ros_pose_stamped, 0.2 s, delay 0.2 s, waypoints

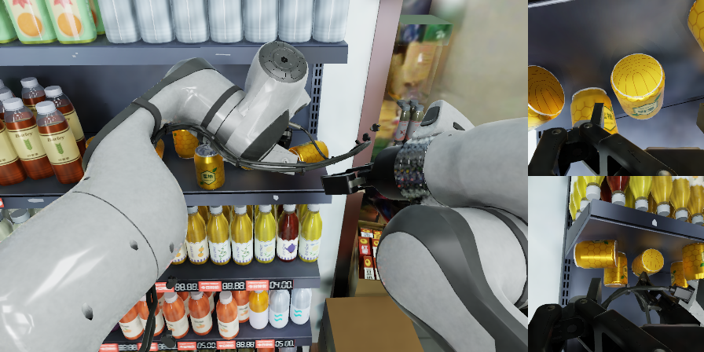R 391 -46 140, 67 48 -57, -58 82 0, 88. L 557 159 91, 61 28 -74, -16 96 23, 89. Camera -108 2 474, 81 16 -57, 19 -98 0
right_pose: {position: {x: 0.3907, y: -0.0459, z: 0.1405}, orientation: {x: -0.267, y: 0.844, z: 0.141, w: 0.444}}
right_gripper: {position: 0.0882}
left_pose: {position: {x: 0.5573, y: 0.1591, z: 0.0907}, orientation: {x: -0.039, y: 0.931, z: 0.137, w: 0.335}}
left_gripper: {position: 0.0886}

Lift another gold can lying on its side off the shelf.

right_pose: {position: {x: 0.3928, y: -0.0458, z: 0.1417}, orientation: {x: -0.267, y: 0.842, z: 0.143, w: 0.445}}
left_pose: {position: {x: 0.5730, y: 0.1577, z: 0.0785}, orientation: {x: -0.098, y: 0.927, z: 0.180, w: 0.315}}
